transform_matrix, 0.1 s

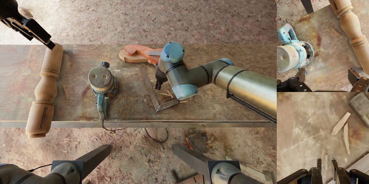R 500 -87 26, 0 0 -100, -94 34 0, 22. L 529 363 348, -1 0 -100, 42 91 0, 84. Camera 258 32 669, 28 0 -96, 0 -100 0
right matrix: -0.338 -0.941 0.002 0.500 -0.941 0.338 -0.003 -0.087 0.002 -0.003 -1.000 0.026; gripper: 0.022
left matrix: -0.908 0.419 -0.008 0.529 0.419 0.908 0.001 0.363 0.008 -0.002 -1.000 0.348; gripper: 0.084

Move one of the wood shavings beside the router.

right matrix: -0.336 -0.942 0.000 0.499 -0.942 0.336 -0.003 -0.088 0.003 -0.002 -1.000 0.017
